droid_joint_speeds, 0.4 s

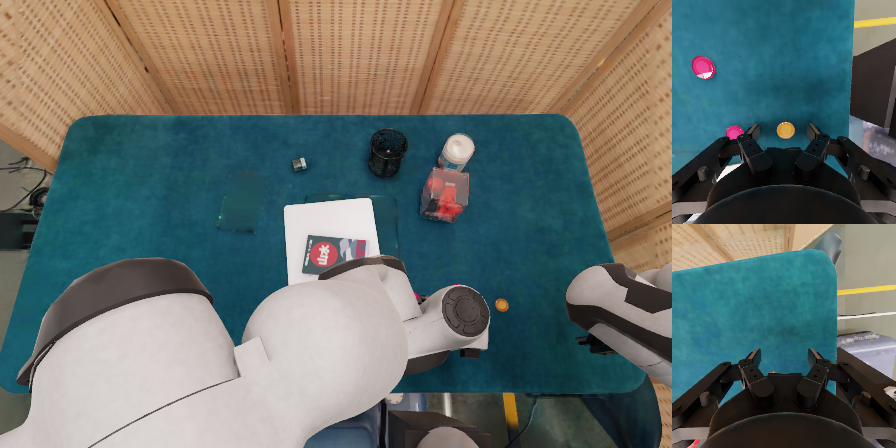R joints -12 -6 -32 -160 -7 154 13, 280 -505 104, -1 0 -100, -100 9 1, 74. L joints -49 26 -11 -134 12 159 -20, 245 -199 18, 0 -1 -100, -100 9 0, 74. Camera 159 -22 860, 37 1 -93, 4 -100 0

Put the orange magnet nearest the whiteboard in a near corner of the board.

[0.00, 0.01, 0.00, 0.01, 0.00, -0.01, 0.00, 0.13, 0.00, 0.00, 0.00, 0.01, 0.00, -0.02, 0.00, 0.60]
